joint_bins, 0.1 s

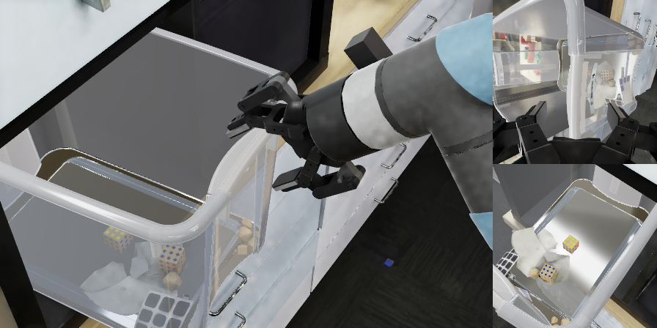R joints -198 -92 117 -157 -74 73, 608 13 293, 70 7 -71, -71 -7 -70, 69. Camera 326 479 855, 37 -58 -73, -84 -54 0

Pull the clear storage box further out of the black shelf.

126 122 129 133 129 127 255
